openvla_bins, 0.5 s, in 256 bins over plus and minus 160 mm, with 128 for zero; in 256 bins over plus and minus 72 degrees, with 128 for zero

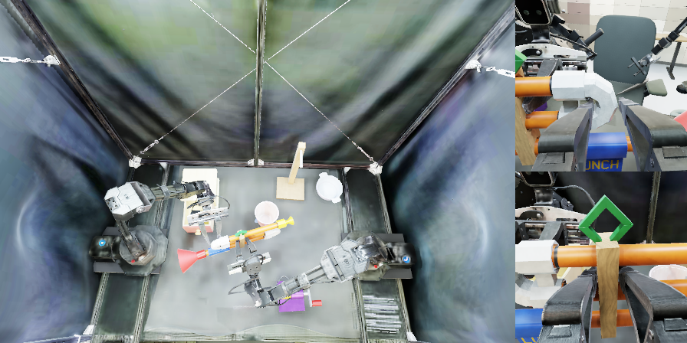R -59 243 1009, -31 -84 44, 95 -25 19, 17. L -157 253 995, 26 85 -46, -96 18 -22, 26. Camera 1225, 3 -45 -89

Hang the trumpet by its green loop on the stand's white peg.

127 129 128 128 128 128 0 125 128 127 128 129 128 126
